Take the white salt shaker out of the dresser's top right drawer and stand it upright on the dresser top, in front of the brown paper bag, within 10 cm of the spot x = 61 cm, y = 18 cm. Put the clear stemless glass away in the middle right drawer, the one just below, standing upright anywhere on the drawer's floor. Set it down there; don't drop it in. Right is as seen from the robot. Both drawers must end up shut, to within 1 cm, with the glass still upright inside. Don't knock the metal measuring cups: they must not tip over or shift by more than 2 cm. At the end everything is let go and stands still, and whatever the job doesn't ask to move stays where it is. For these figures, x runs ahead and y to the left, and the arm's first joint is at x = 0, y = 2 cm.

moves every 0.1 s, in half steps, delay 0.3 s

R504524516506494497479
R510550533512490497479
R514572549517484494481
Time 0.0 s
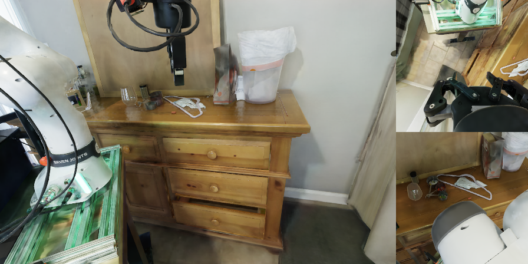C527 R486530369490599513481486597086e376441357

R517584558521482493491
R517588560523480493500
R515562543517486494500
R515560543517486494500
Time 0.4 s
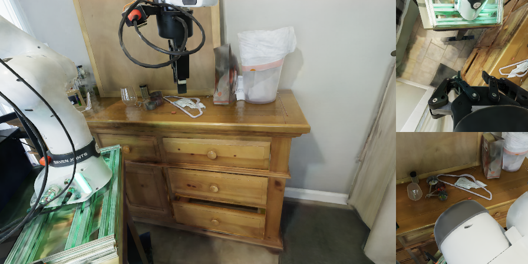C527 R488538374491598517475481595066e378441357

R518562546519486492500
R518572554523482491500
R513558541517486494500
R515562541517486494500
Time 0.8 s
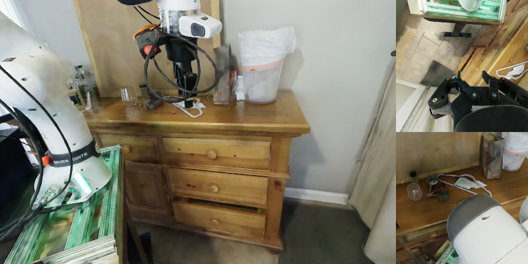C527 R490548380492597524468474591066e384439356

R519564544519486492500
R520572554521484491500
R515558541515486494500
R517564538515486494500
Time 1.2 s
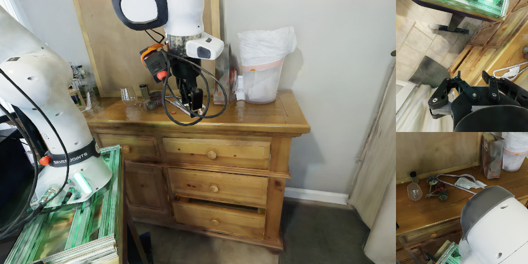C527 R491557387493594532461468586066e391438355

R521568542517484492500
R524576548519484492500
R518562534513488492500
R520566534511486493500
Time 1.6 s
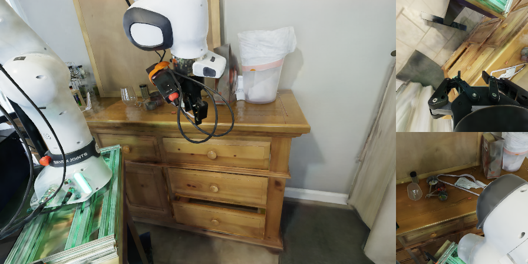C527 R493566394493591540454461580066e401437357

R525568537513484492500
R532574547517482490500
R532562530511486493500
R534568530509486491500
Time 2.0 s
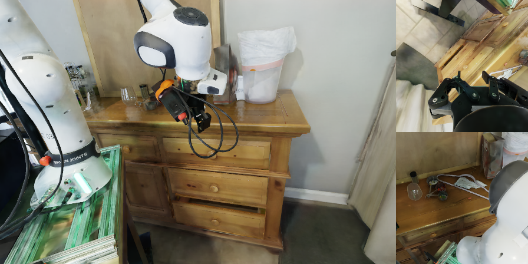C527 R493576400492588548448456573066e413437362

R534572534511484491500
R534578546515482490500
R527562537513484494500
R527568541513484494500
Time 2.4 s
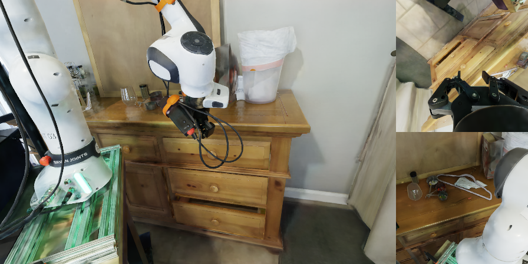C527 R495586407492584554440453565066e427440372

R528572549515482494500
R531578557519482492500
R525562543515486494500
R527568543517486494500
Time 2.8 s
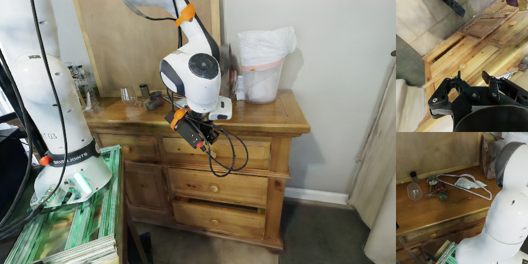C527 R497594411491581558435451558066e436444381

R530570547519484494500
R533576555523482491500
R527562541517486494500
R527568543517486494500
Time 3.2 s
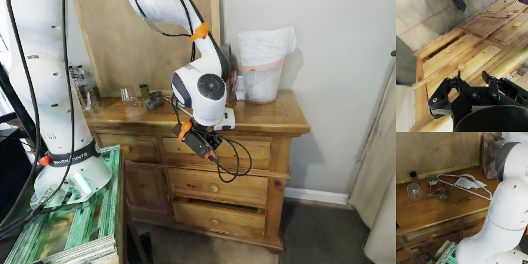C527 R498604418488577562430449550066e447452389

R528572549519486494500
R529574555523486491500
R527562545519488492500
R525558539517490494500
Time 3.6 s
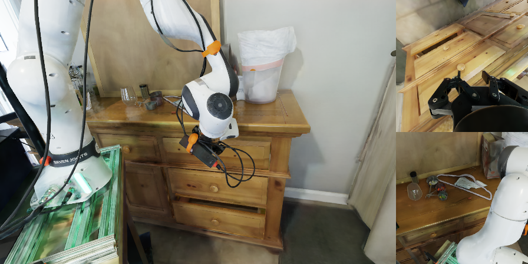C527 R500613423485573567425447540066e456461395

R524548535515492494500
R524540535515492494500
R522534532515494494500
R521528528513494494500
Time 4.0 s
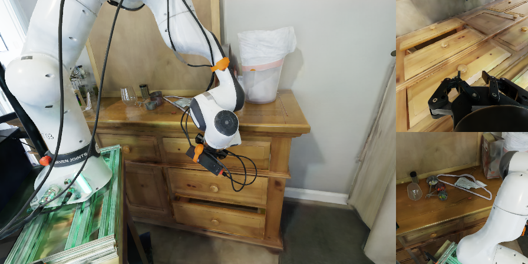C527 R502623429482568571422447531066e463470398

R519524524513496494500
R519520522511496495500
R517516522512498497500
R517514522512498497500
